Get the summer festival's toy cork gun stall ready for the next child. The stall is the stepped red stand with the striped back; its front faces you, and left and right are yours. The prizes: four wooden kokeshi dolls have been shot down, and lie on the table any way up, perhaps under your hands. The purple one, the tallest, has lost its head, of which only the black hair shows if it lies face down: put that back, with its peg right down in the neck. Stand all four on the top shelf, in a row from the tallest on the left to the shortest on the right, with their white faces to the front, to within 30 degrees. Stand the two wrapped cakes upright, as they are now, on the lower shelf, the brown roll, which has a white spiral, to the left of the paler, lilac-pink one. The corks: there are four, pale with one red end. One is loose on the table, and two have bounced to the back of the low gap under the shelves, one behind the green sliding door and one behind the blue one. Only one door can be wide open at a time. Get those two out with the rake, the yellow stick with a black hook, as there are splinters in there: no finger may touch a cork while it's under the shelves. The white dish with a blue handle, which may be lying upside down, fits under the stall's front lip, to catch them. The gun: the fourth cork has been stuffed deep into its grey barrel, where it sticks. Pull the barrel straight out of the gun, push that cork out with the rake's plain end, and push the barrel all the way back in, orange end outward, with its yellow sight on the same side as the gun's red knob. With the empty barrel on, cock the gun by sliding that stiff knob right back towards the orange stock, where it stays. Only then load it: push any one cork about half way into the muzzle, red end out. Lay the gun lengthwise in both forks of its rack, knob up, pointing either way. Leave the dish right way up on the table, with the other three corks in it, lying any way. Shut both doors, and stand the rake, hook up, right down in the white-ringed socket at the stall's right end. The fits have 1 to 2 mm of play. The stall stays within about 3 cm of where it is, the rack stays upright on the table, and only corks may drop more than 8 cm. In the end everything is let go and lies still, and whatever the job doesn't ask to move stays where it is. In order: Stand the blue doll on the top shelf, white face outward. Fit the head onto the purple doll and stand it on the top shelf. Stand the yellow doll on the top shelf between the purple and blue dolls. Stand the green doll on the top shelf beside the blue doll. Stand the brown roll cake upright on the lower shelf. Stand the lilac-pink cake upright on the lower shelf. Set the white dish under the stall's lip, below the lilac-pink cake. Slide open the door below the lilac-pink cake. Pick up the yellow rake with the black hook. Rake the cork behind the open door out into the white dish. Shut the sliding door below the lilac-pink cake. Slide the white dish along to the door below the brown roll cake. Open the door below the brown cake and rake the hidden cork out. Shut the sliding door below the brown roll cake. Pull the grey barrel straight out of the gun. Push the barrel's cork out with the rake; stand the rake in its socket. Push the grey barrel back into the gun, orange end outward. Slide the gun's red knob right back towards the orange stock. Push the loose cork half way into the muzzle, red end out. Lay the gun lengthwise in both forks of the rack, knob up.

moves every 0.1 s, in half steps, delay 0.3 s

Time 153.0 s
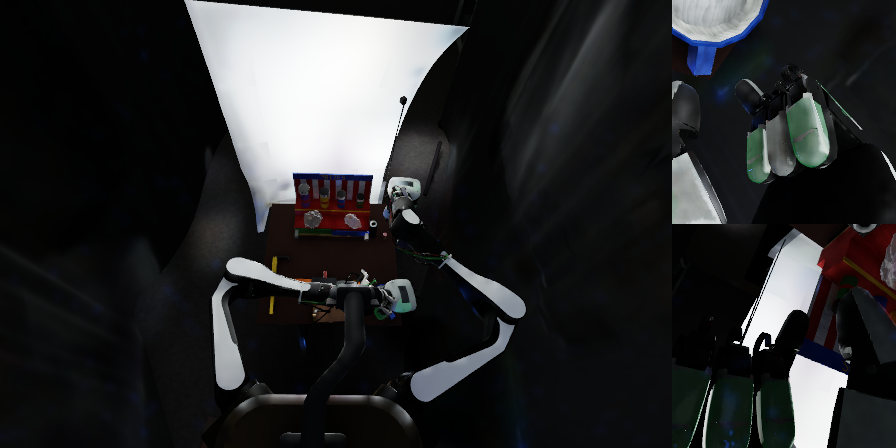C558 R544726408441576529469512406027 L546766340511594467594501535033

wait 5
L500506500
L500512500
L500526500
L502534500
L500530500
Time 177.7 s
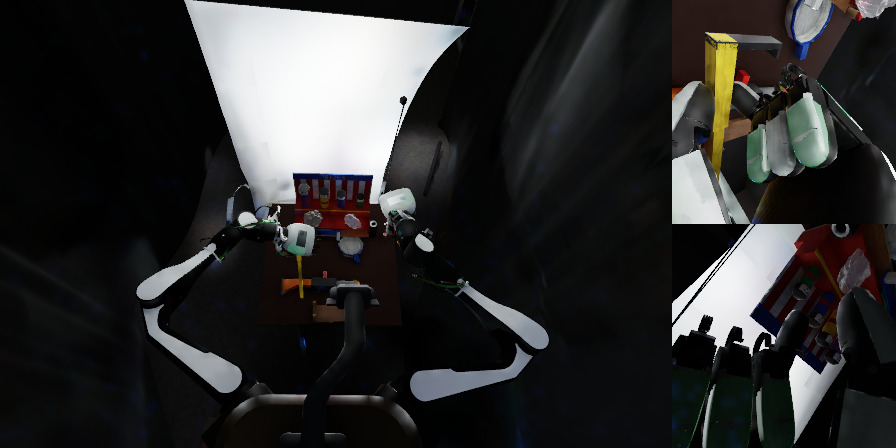C558 R542723396448584518511528404028 L473756385496598479600505504014

R485514479502484492500 L562516502498506500490
R478518473503478490500 L564528506494504500490
R476520469503476490500 L563534508494502502490
R468524462503470488500 L556530503496502502490
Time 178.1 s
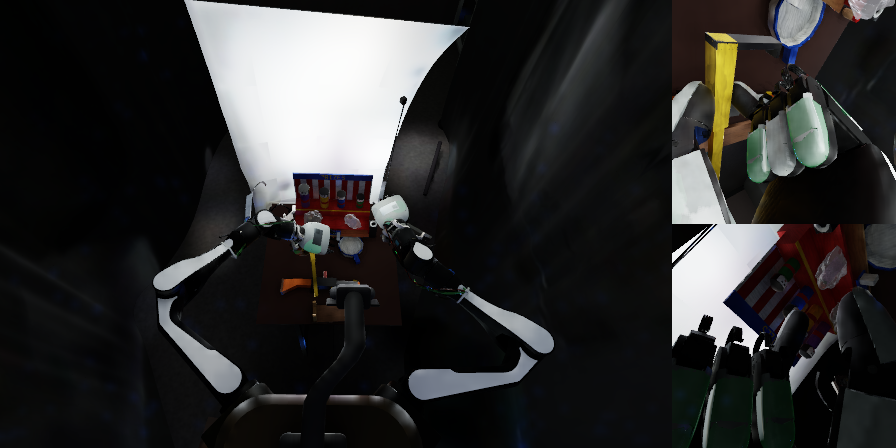C558 R538726392451586514524529407028 L484758387494597477600507503014

R465526458503466486500 L550526499496504502490
R461530452501462486500 L530516496
R461530452501462488500 L514506497
R461530452499462488496 L504502498
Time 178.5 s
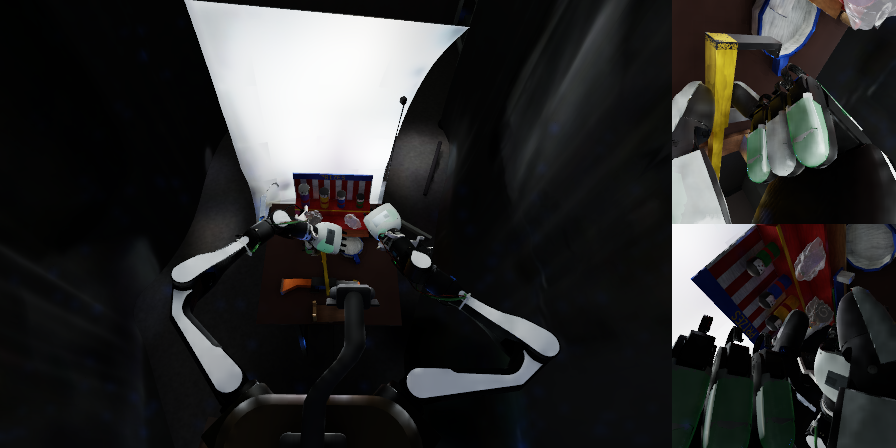C558 R533729386456590508542529414028 L492763389493597476600508504014

R463530452501460486500
R461530452499460490500
R461530454499460488500
R461530456499460490500
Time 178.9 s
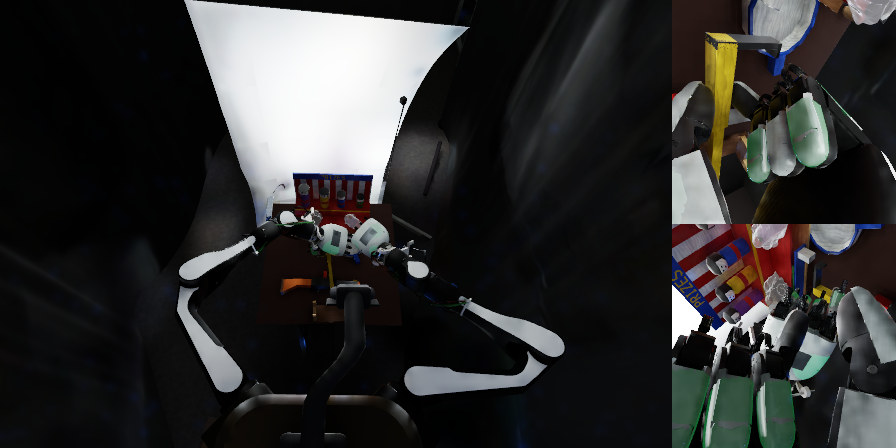C558 R526734379462593500563525426028 L496764389492596475600509502014

R459530454500460492500
R457530452500458494500
R455530451496458498500
R455532451490462501500
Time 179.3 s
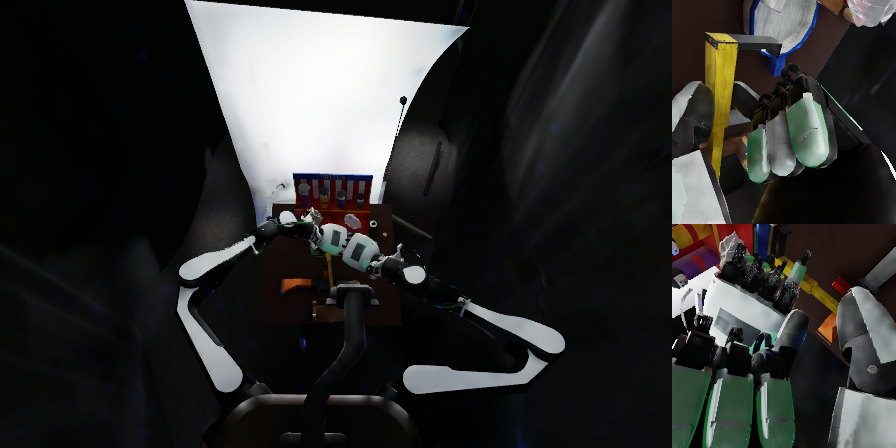C558 R519740369473596490583518448028 L495764389492596475600509503014

R459530454494460496500
R462526460498460494500
R464522466498464496500
R470518474498472498500
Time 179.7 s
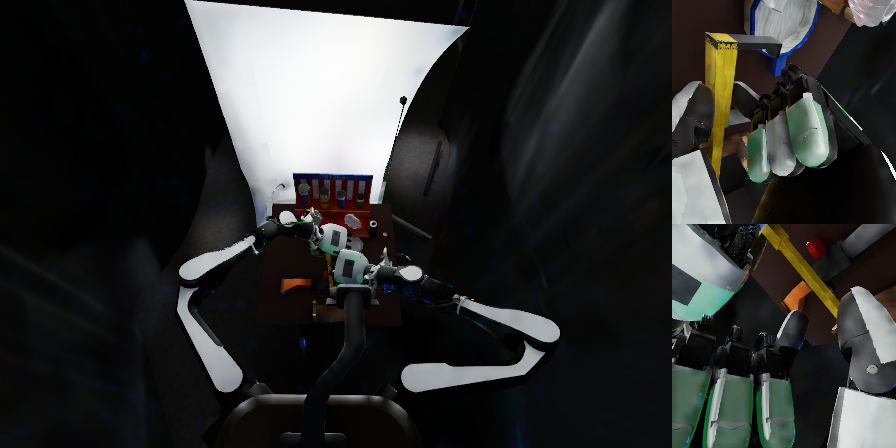C558 R511745361479596482595515473028 L495764389492596474600509502013

R477516477498478498500
R481514481498482498500
R483510483498484498500
R485508485498486498500
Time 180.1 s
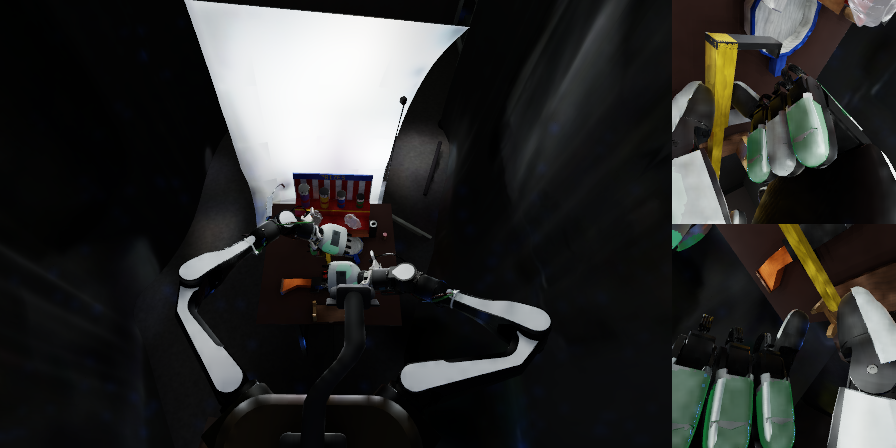C558 R505749355486596477599512493028 L495764389492596474600509502013

R487508487498486498500
R489506491500490500500
R489506491500490500500
R489508489498490500500
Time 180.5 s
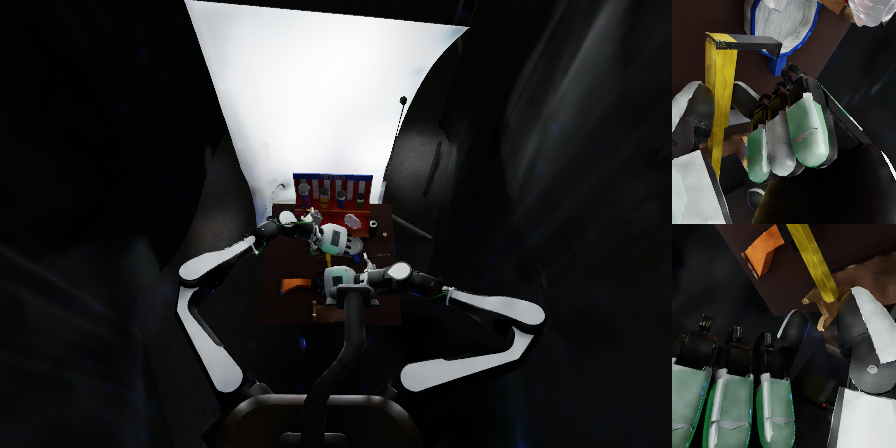C558 R503751352490596475599511503028 L495764389492596474600509502013

R491508490498492498500
R496504494
R496500498
hold
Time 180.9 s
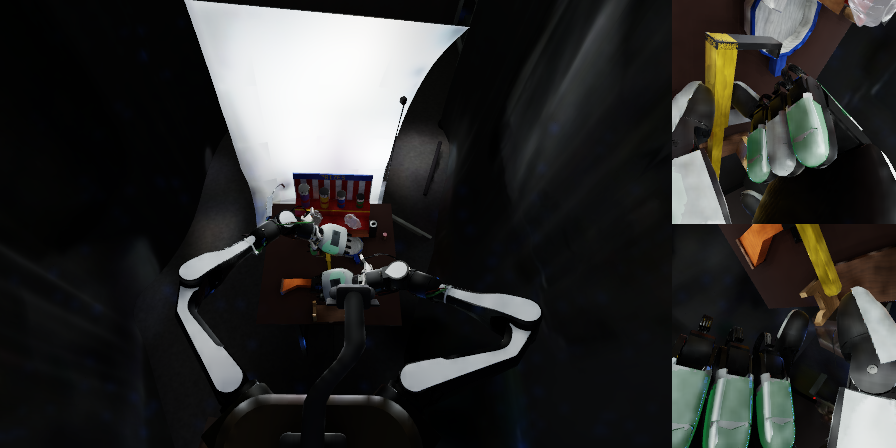C558 R501752351492596474599511509028 L495764389492596474600509502013

hold
hold
hold
R498506500
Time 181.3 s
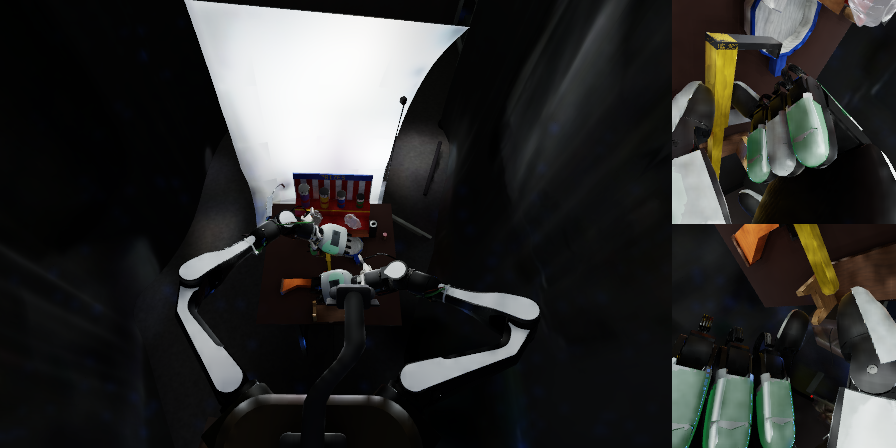C558 R501752350493596474599510510028 L495764389492596474600509502013

R498510504
R495522510
R493530514496502498500
R495526510
R492522508
R492520508
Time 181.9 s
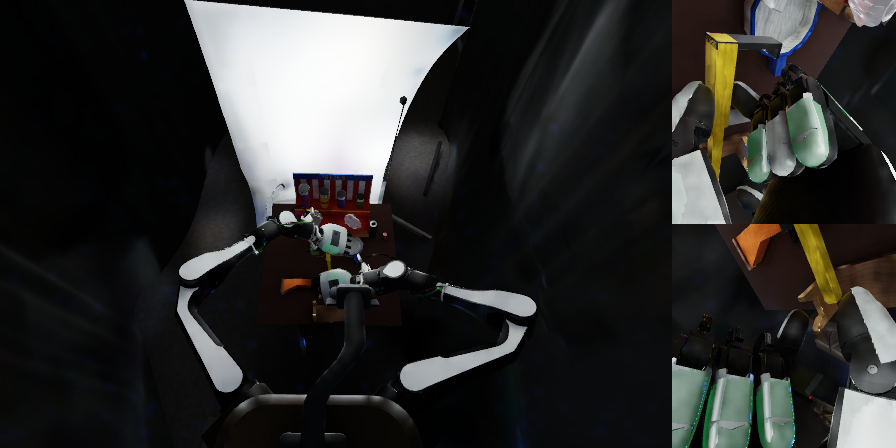C558 R500755352493596474599510511028 L495764389492596474600509502013

R494518506
R494516506
R496514506
R496514504496500498500
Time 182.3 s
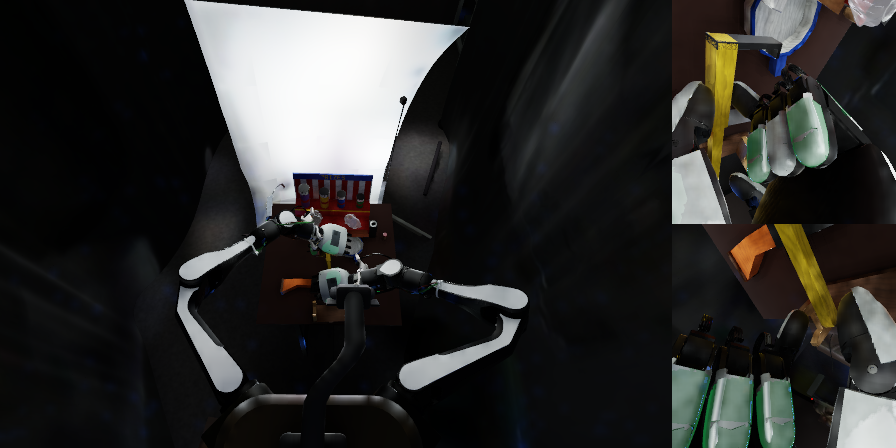C558 R499758354493596473599510510028 L495764389492596474600509502013

R496514504
R496508504500500500472
R498504500500500500472
R500502498500500500485
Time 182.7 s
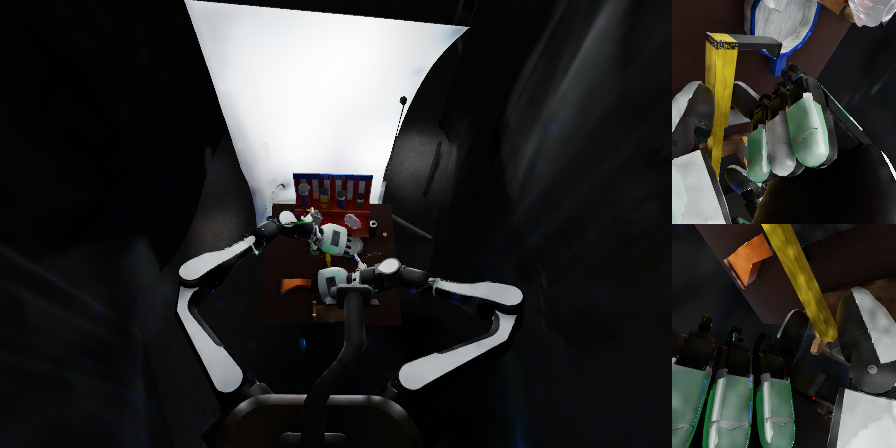C558 R499761355493596472599509509028 L495764389492596474600509502013

R500502498500500500492
R502502498500500500492
R502502498500500500492
hold
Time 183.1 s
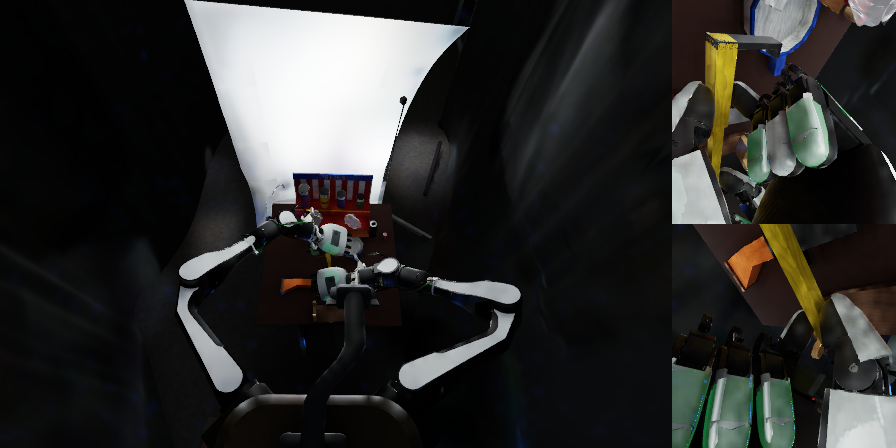C558 R498761356493596472599510509010 L495764389493596474600509503013

hold
hold
hold
L500498500500500500523
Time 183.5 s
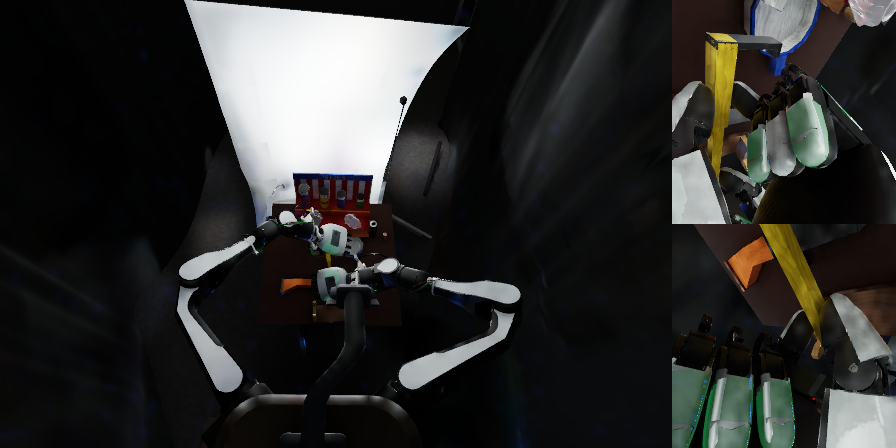C558 R498762356493596472599510509010 L495764389492596474600509503013

L500498500500500500523
L500500500500500500517
L502500500500500500510
L502500500500500498507
L500500500500500498506
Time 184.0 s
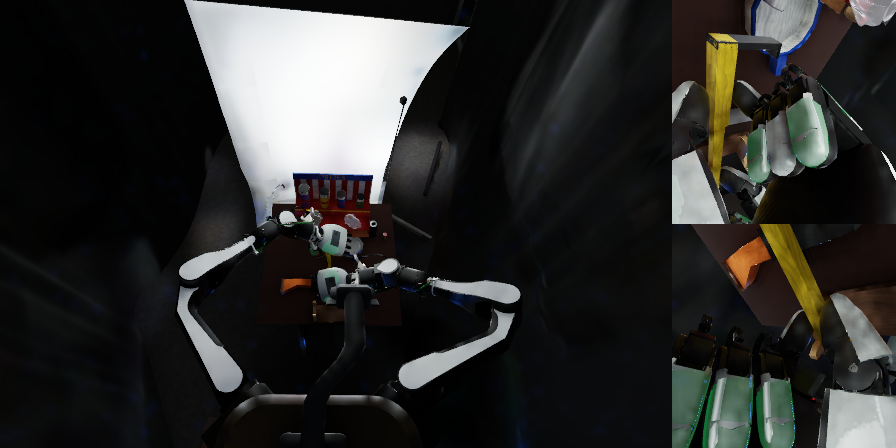C558 R498762355493596472599510509010 L495764389492596474600509502020

L500500500500498500505
hold
hold
hold
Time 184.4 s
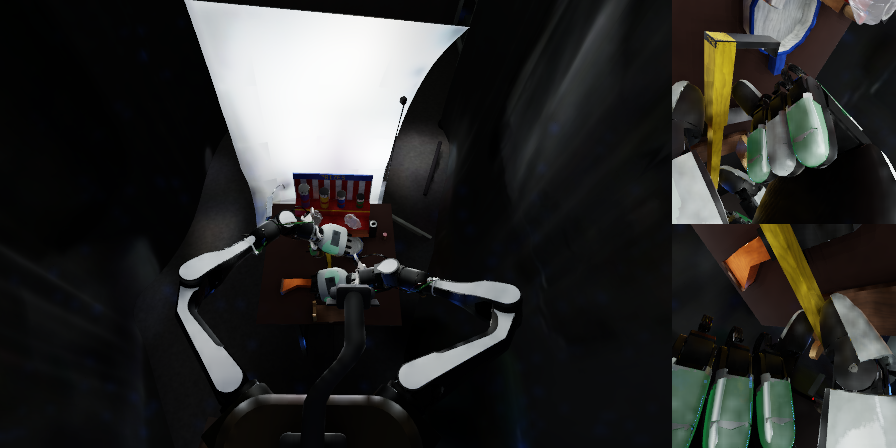C558 R499762355493596472599510509010 L495764389492596474600508502026

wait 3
L504476496
L506454492
R502490494 L510438491
R503482488502500502492 L506438494
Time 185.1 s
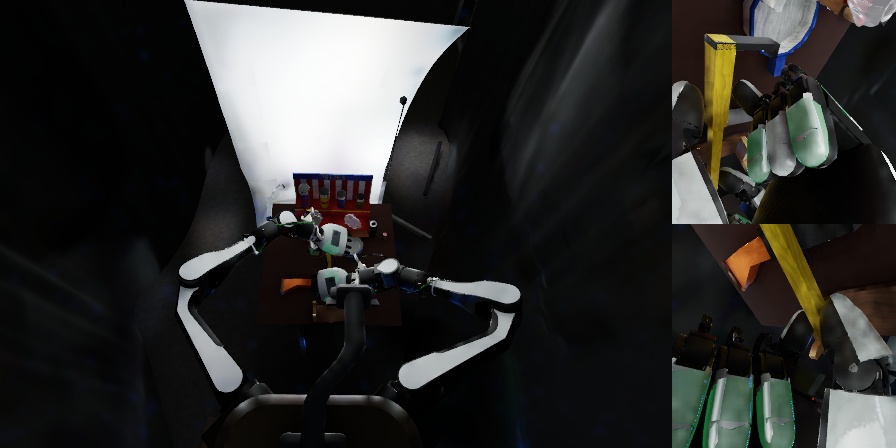C558 R499762355493596472599510509010 L495764389492596474600509503027

R506460474506498506492 L490464497
R514444463506500506492 L476486497
R512454473504500504492 L474500500
R523464491508506502492 L454506497
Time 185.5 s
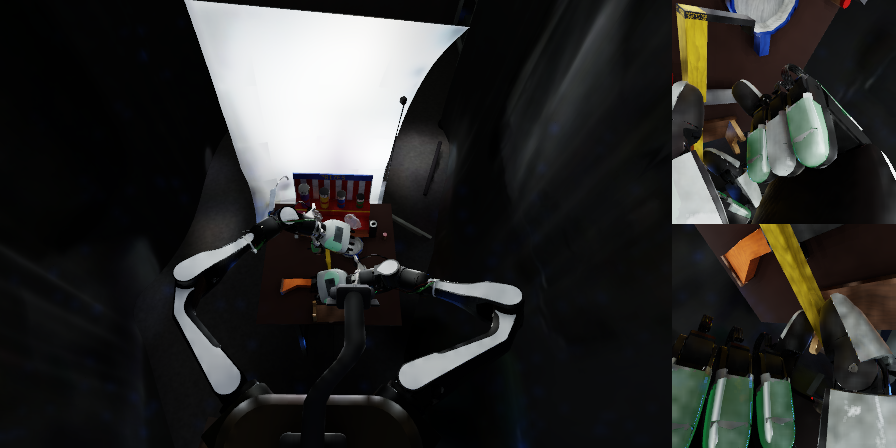C558 R498760353493596472599510510010 L497755387492596474600509503027

R534466502510510499492 L434510494
R534470504508510498492 L431510492
R530502530504510494492 L420514497
R527532554501512490492 L412514499500498502500
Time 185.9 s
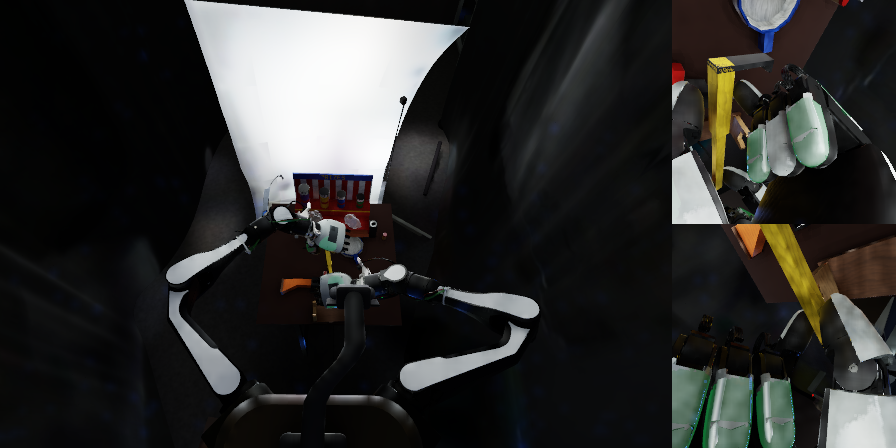C558 R500752348491596475599512511010 L493754386493596474600507502027

R524546563497512488492 L408516496
R526546561497514488492 L413514491496498504500
R526540559499516490492 L425510490496498504500
R532536558499518488491 L435508490
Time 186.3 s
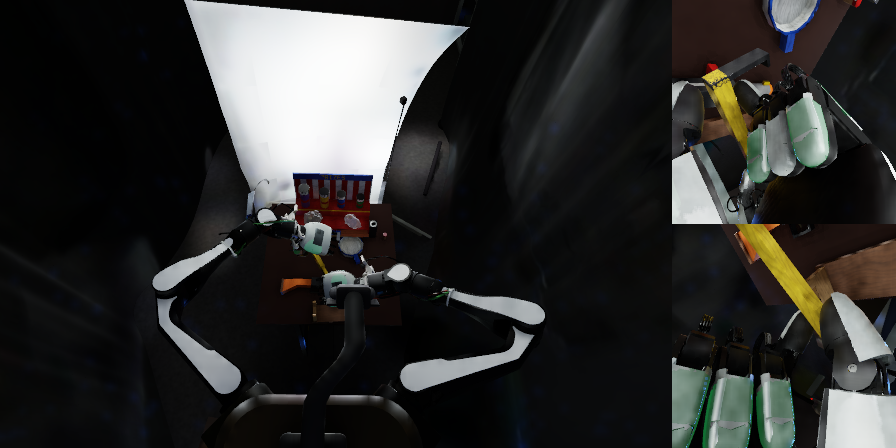C558 R502751349492597476599511510010 L484755385494597476600506500028

R538534560499522488491 L441508490
R540530560503522488491 L447508489
R544528557503522490491 L453508489494500504500
R545524555503524490490 L461506488494500504500
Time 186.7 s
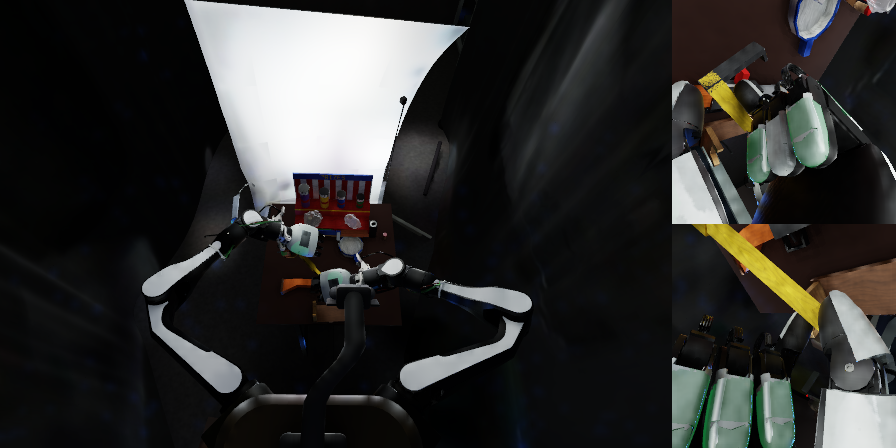C558 R501756352495596473599509513012 L474757384494597476600507501029

R537514554506520492491 L465508492
R509508515500504498493 L478502499
R498508506500498498494 L480500499
R498510506498500498494 L480502499
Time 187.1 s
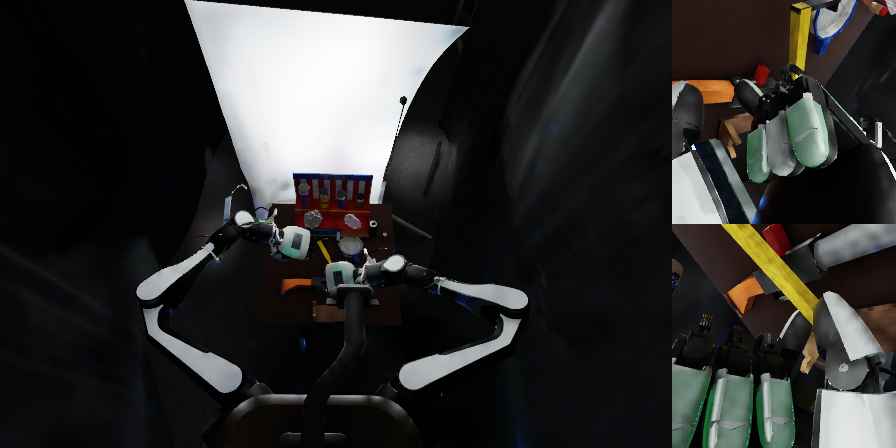C558 R508762362499597475600502501009 L466758383492596474600509501029

R498506508 L484502501
R498504504 L490500501
L494500500
hold
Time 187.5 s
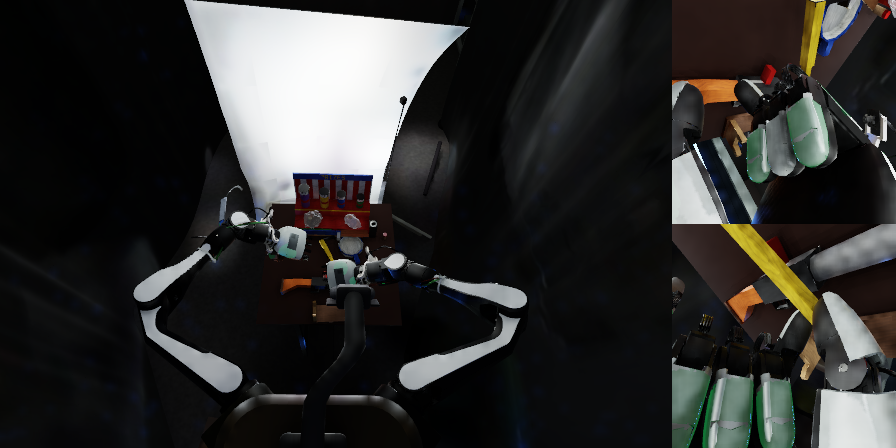C558 R508763363499597474600501500009 L464758382492596473600509501029

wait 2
R500500500502504500494
R500500500502510498494
R500500498502522496494
R500498498502530496494
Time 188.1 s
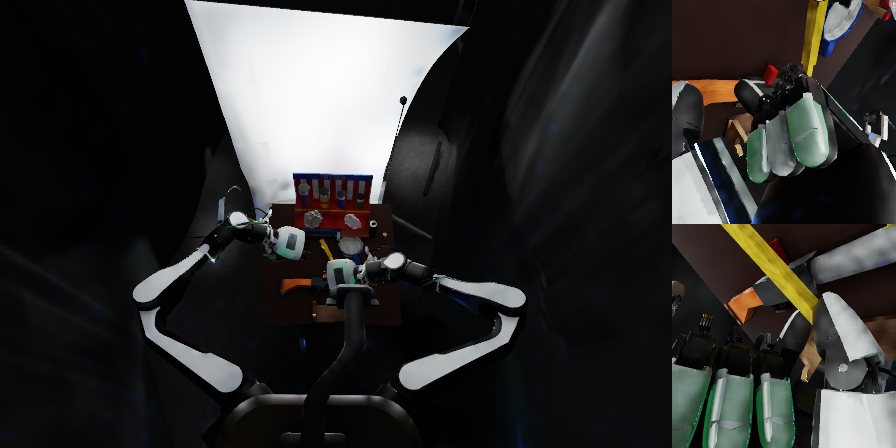C558 R508763364499597475600501500009 L463758382492596473600509501029

R500496498504536496494
R504496500506538494494
R504498502510536499494
R502498502508520500494
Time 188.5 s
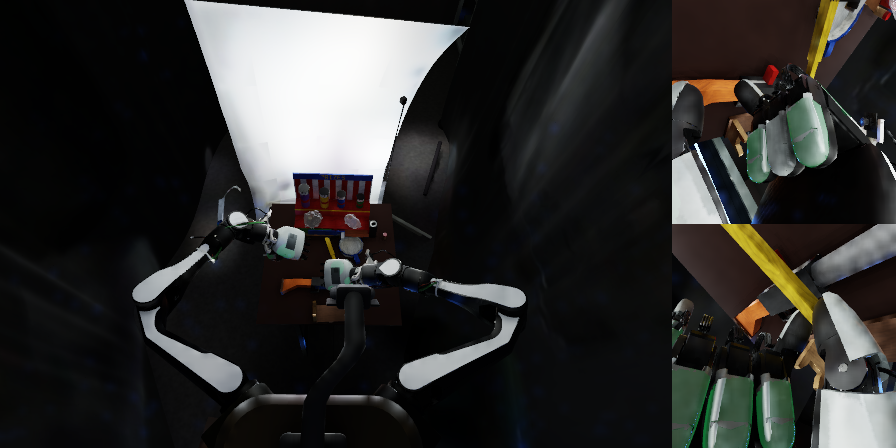C558 R507763364498597475599499487009 L463758382492596473600509501029

R500498500500508494494
R500498500500516492494
R500502506500516492494
R500512498490516497494
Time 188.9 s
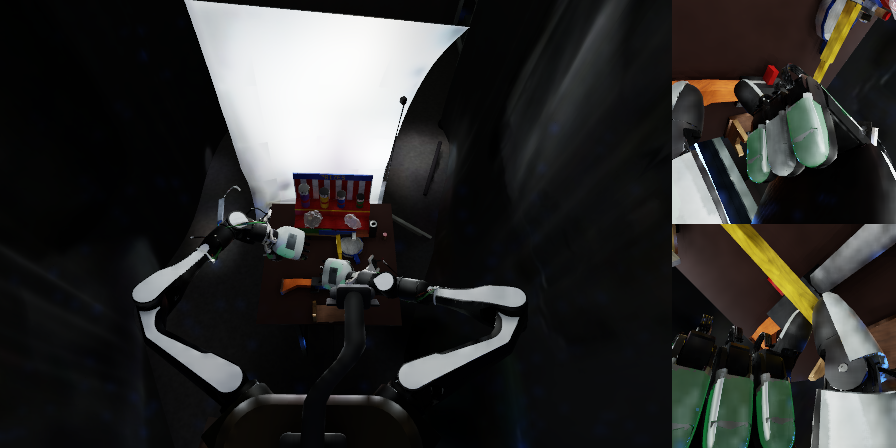C558 R507763363494598480594499466009 L463758382492596473600509502029

R494512496490508501494
R492510500
R496512506
R498512508
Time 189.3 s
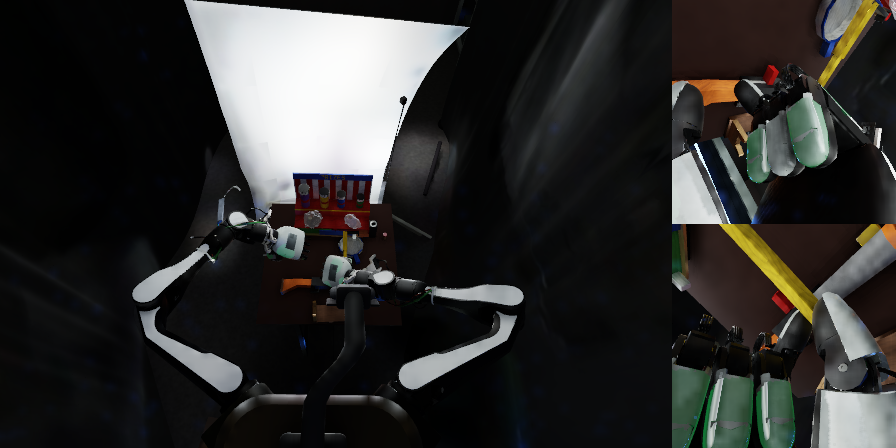C558 R509763366497598482591495458009 L463758382492596473600509502029

R501510510
R501510510
R503508512
R505504518
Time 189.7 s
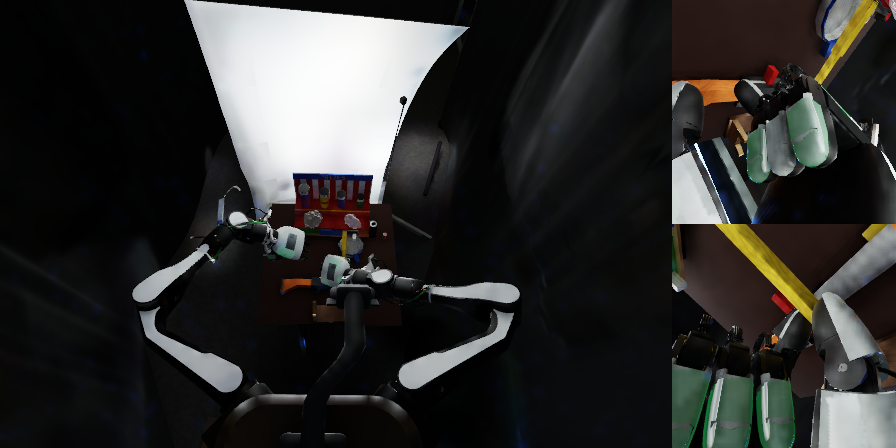C558 R508765367495598480591496458008 L463758382492596473600509502029

R505502522
R505500520
R508500526506502500494
R500500500500500500494
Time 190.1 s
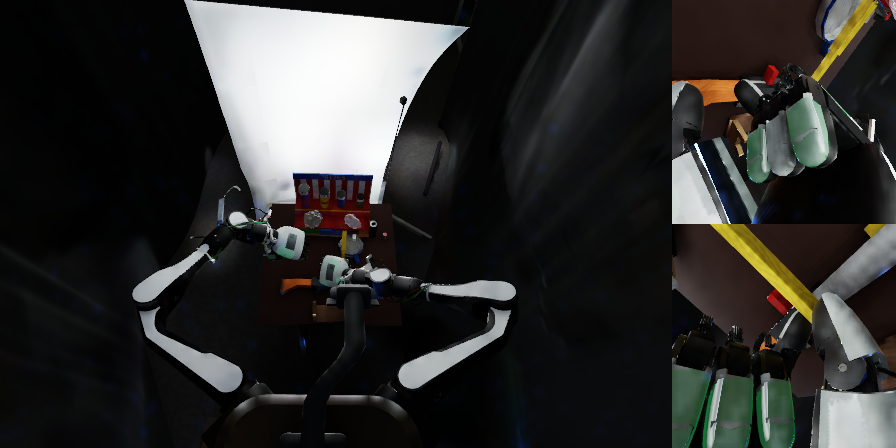C558 R506767367495597477591495460008 L463758382492596473600509502029

R500500500500500500494
hold
R502498504
hold
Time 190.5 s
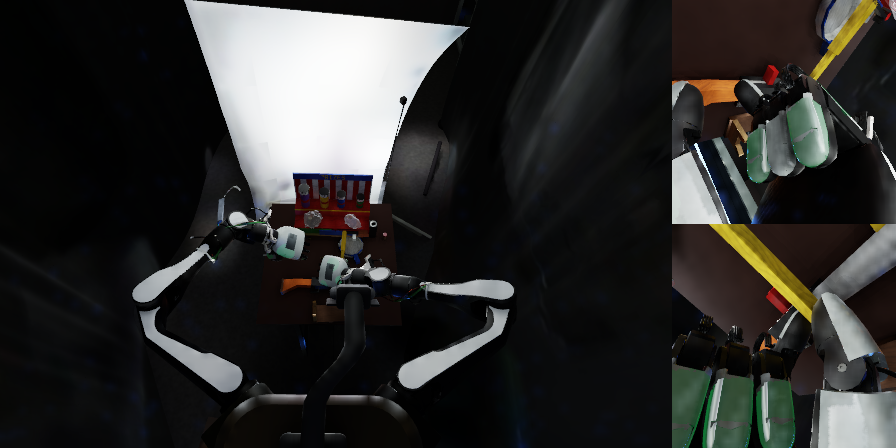C558 R506768367494597476592496460008 L463758382492596473600509502029

hold
R504494498
R504490494
R507478484504502498494
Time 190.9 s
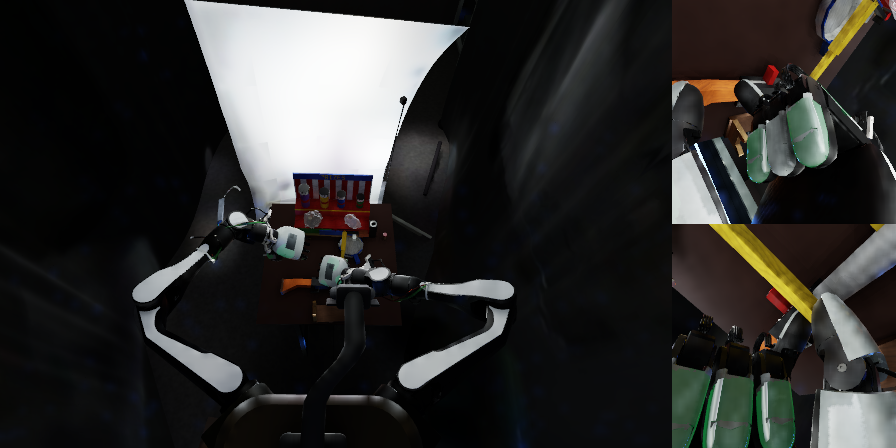C558 R506768367494597475592496460008 L463758382492596473600509502029

R508470473506504498494
R506472472
R507476478502502498494
R505486490
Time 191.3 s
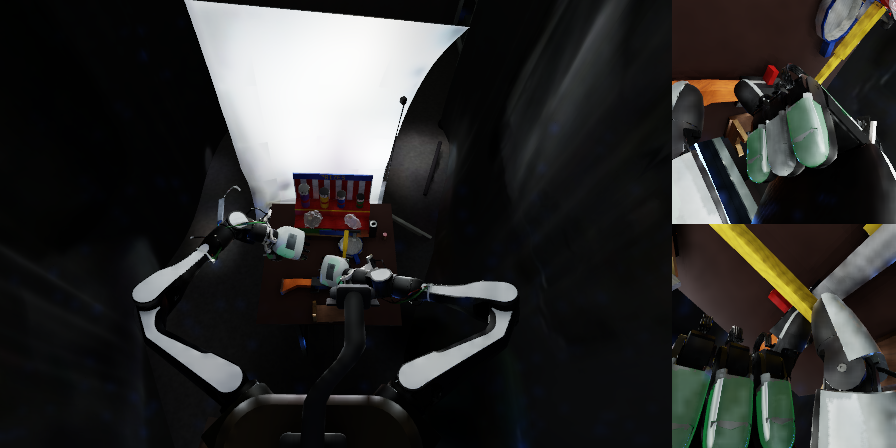C558 R507765366495597478591495459008 L463758382492596473600509502029

R504494496
hold
hold
hold
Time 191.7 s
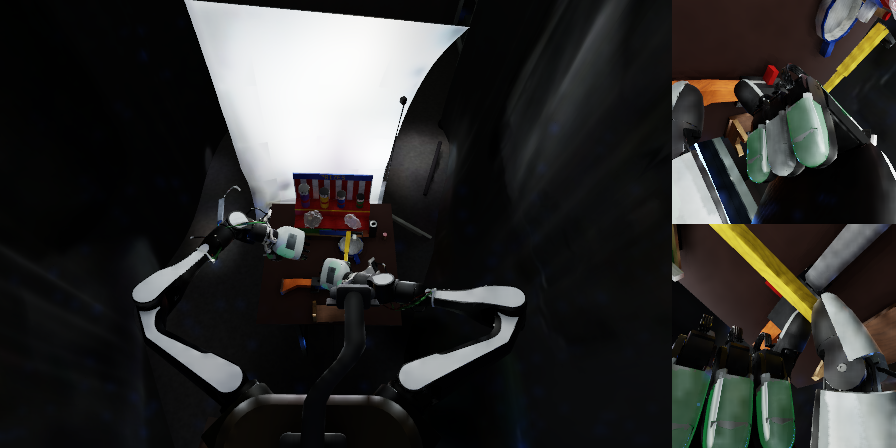C558 R508762362495598479591495458008 L463758382492596473600509502029

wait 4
R498502502498498502494
R498502504494498502494
R496504508488496505495
R495504512484498507495
R495504510483502509495
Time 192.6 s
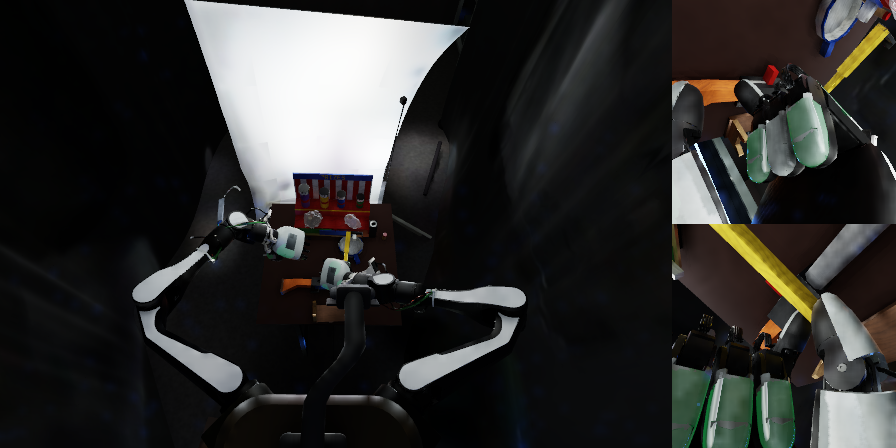C558 R507761362495598478591495459008 L463758382492596473600509502029

R494508508488504507495
R494510506492504506495
R496510508
R498510508
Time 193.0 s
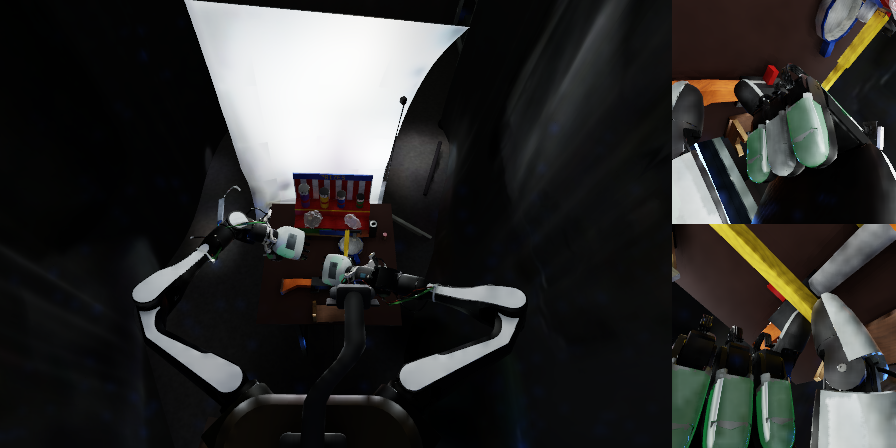C558 R508762365494596472592494461008 L463758382492596473600509502029

R499512510
R498510508
R498510508
R499510510
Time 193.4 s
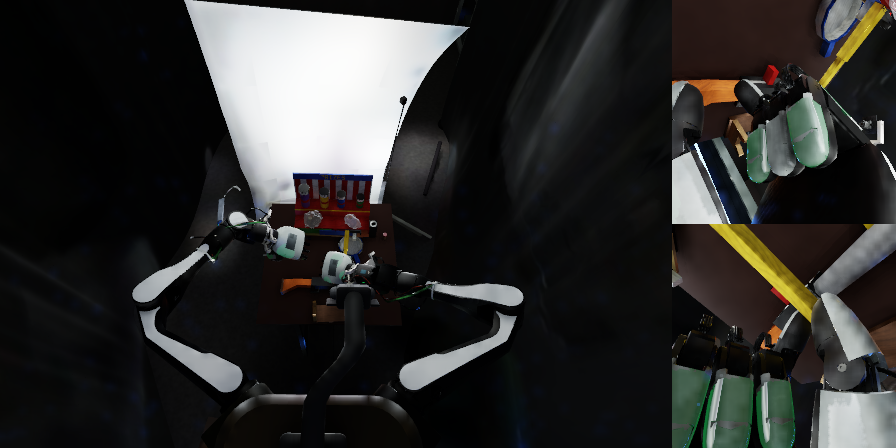C558 R508763367492596472592496460008 L462758382492596473600509502029

R499510510
R499508510
R499506512
R499504512
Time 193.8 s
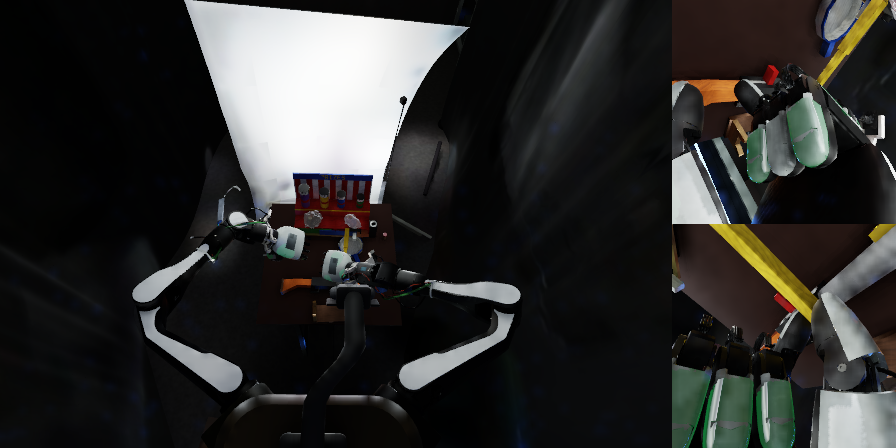C558 R508764369492596472592496461008 L462758382492596473600509502029

R501504514
R503504518
R503500516
R505498514
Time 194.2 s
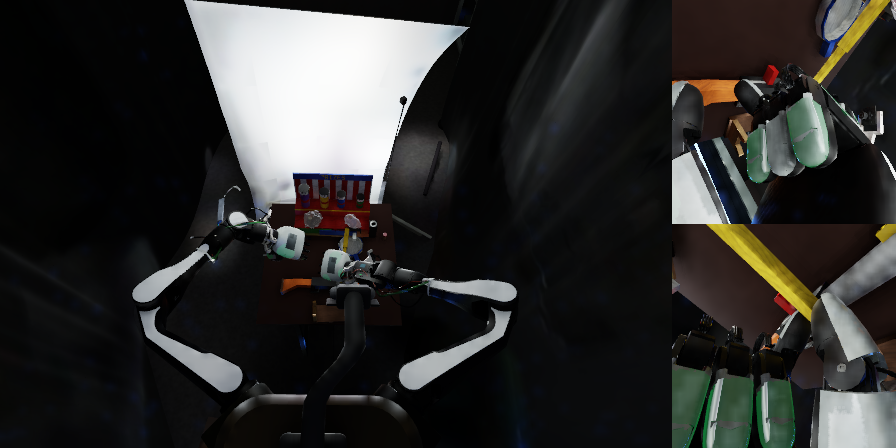C558 R507766369492595470592495461008 L462758382492596473600509502029

R505498516
R507498516
R507498516
R507498514
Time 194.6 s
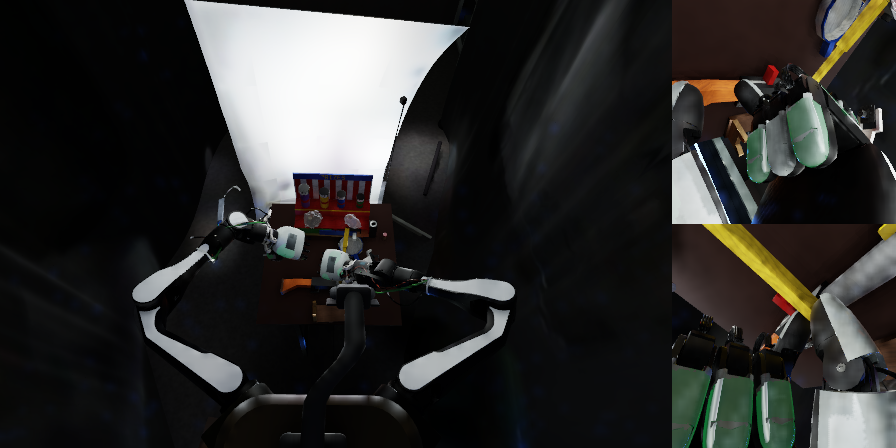C558 R506766369492594468592495462007 L462758382492596473600509502029

R507498514
R507498516
R507498516
R507496516
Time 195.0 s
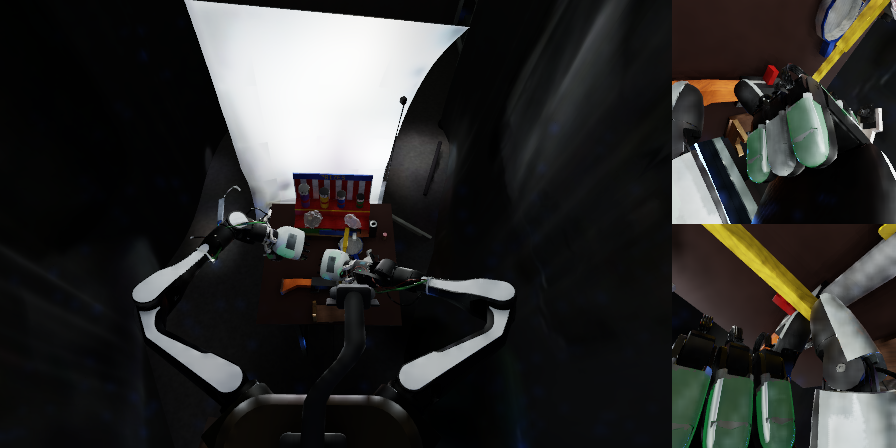C558 R506766369492594468592495462007 L462758382492596473600509502029

R507498514
R507498516
R507498516
R507498516
R507498516
R507496514
R500500500500500500495
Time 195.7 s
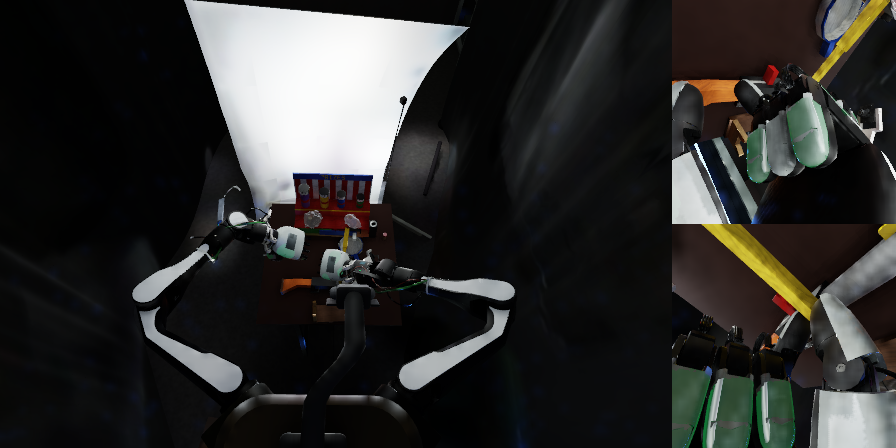C558 R506767369492594468592495462007 L462758382492596473600509502029

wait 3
R502496496
R501494490
R503490480
R500488474500500500495
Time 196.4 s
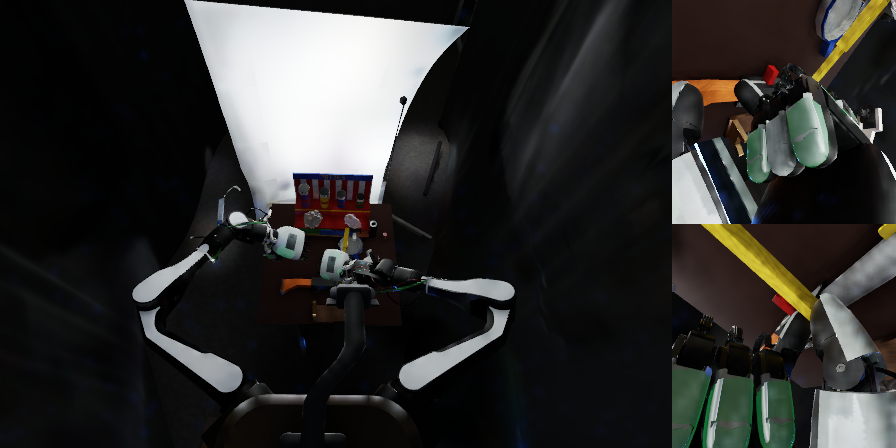C558 R506767369492594468592495462007 L462758382492596473600509502029

R498490470
R496492474502500498495
R497496478
R499496482
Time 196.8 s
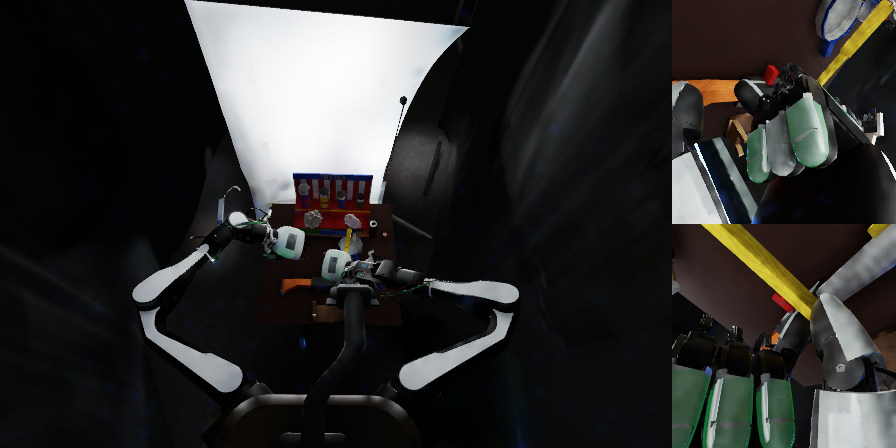C558 R507765368491595469592495460007 L462758382492596473600509502029

R499494478
R499494476
R499496480
R497500486
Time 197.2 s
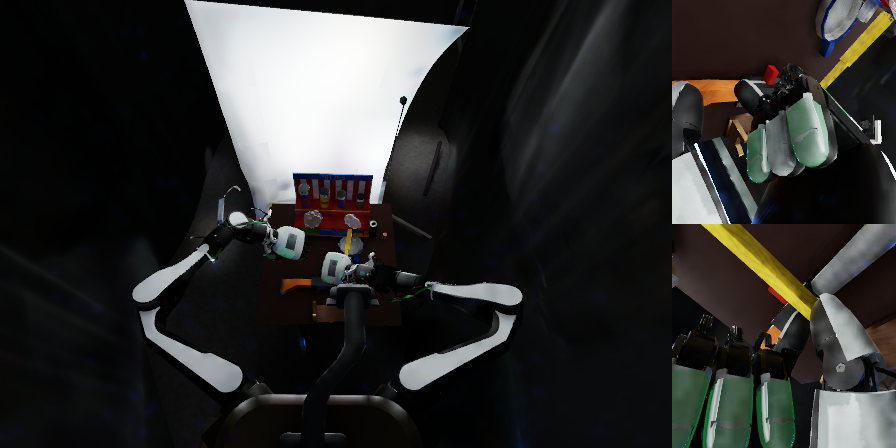C558 R507763366492595470591495460007 L462758382492596473600509502029

R497502488
R497502488
R497502488
R495502488
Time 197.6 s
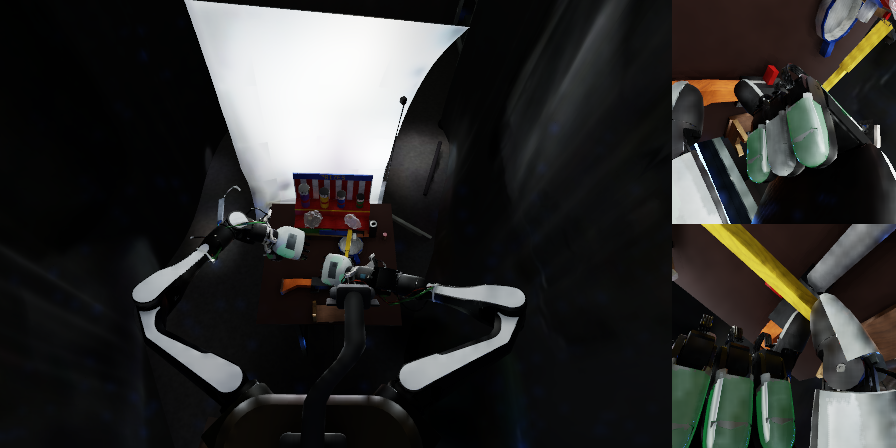C558 R507762364492595471592496460007 L462758382492596473600509502029

R495502488
R495502488
R495502488
R495502488
R498502492
R498502494
hold
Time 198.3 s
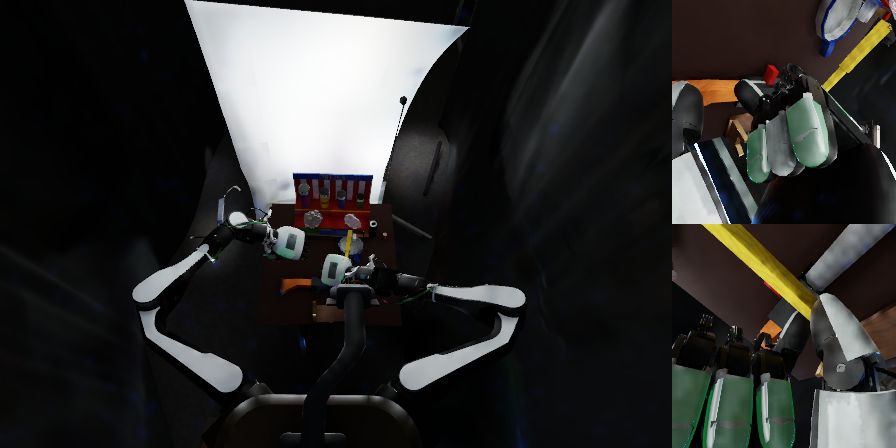C558 R507762363492595471592495460007 L462758382492596473600509502029

hold
hold
R498504500498498500495
R496506502496498502495
